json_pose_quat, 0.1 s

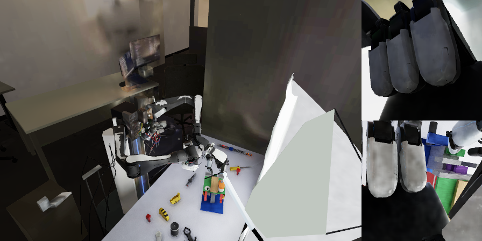R 351 77 255, 18 97 -16, 31 10 94, 90, tips 29 131 76, 31 15 84, 22 77 10, 38 76 -3, 52 74 -17. L 475 99 125, 25 -73 -63, 94 34 -2, 31, tips 32 -97 75, 33 -40 77, 21 -71 12, 36 -70 -1, 51 -70 -13. Camera 782 -809 1092, -45 72 -53, 85 53 0
{"right": {"position": [0.351, 0.077, 0.255], "rotation": [0.036, -0.181, -0.739, -0.648], "gripper": 0.090, "thumb": [0.029, 0.131, 0.076], "index": [0.031, 0.015, 0.084], "middle": [0.022, 0.077, 0.010], "ring": [0.038, 0.076, -0.003], "little": [0.052, 0.074, -0.017]}, "left": {"position": [0.475, 0.099, 0.125], "rotation": [0.344, 0.516, 0.742, -0.254], "gripper": 0.031, "thumb": [0.032, -0.097, 0.075], "index": [0.033, -0.040, 0.077], "middle": [0.021, -0.071, 0.012], "ring": [0.036, -0.070, -0.001], "little": [0.051, -0.070, -0.013]}}

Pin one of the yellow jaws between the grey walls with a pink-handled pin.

{"right": {"gripper": 0.094, "index": [0.031, 0.016, 0.084]}, "left": {"position": [0.473, 0.103, 0.145], "rotation": [0.343, 0.517, 0.741, -0.256], "gripper": 0.037, "thumb": [0.032, -0.096, 0.074], "index": [0.033, -0.040, 0.076]}}
